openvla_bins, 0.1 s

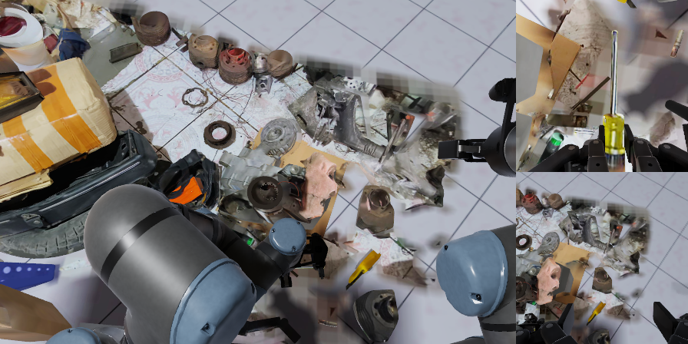R 361 -31 700, 5 0 100, 100 6 -5, 87. L 66 256 1123, 1 42 91, 9 91 -41, 23. Camera 1280, 1 -43 -90

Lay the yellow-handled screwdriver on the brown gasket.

128 128 128 128 128 128 254 117 120 113 140 122 120 0
